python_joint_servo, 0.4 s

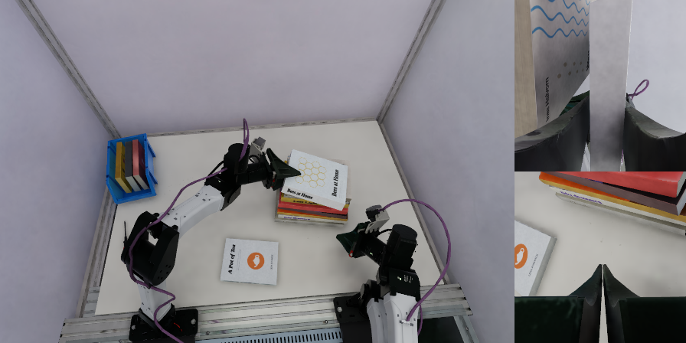R joints -19 21 17 -30 -43 5, 192 -246 121, 79 46 -41, 26 -85 -46, 0. L joints -37 109 79 16 37 -80, 346 -114 253, 25 -95 -20, 3 -20 98, 24. Camera -101 14 976, 54 -2 -84, -7 -100 -2
right.servo_j([-0.329, 0.367, 0.288, -0.527, -0.757, 0.091])
right.gripper.move(0.000)
left.servo_j([-0.653, 1.904, 1.376, 0.272, 0.649, -1.388])
left.gripper.move(0.024)

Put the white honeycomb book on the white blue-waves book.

right.servo_j([-0.329, 0.367, 0.288, -0.527, -0.752, 0.091])
left.servo_j([-0.678, 1.944, 1.487, 0.269, 0.519, -1.377])
left.gripper.move(0.000)
